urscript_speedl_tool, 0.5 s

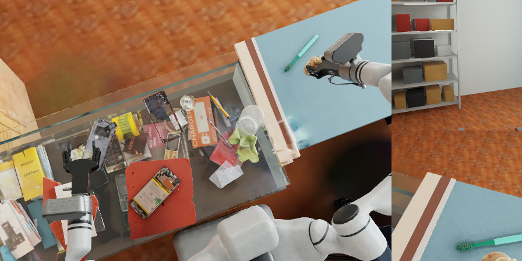R 353 1144 432, -34 84 42, 76 -2 65, 37. L -309 1094 175, -10 26 96, 99 2 10, 62. Camera 1252, 0 98 20, 100 0 0

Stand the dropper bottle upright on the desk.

speedl(in_tool([-0.046, 0.060, 0.021, 0.01, -0.03, 0.00]), a=5) # right
rq_move(151) # right
speedl(in_tool([0.000, 0.000, 0.000, 0.00, 0.00, 0.00]), a=5) # left
rq_move(0) # left
